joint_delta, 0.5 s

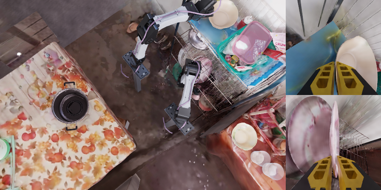R joints 40 169 61 62 38 -7, 374 -50 110, 82 -12 -56, 24 -82 52, 10. L joints -11 101 93 -32 -10 -54, 498 159 589, 77 2 -64, 47 -69 55, 4. Camera -256 -181 1683, 12 16 -98, 79 -61 0

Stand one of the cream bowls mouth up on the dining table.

R499493500494498500490 L499505492502502497496
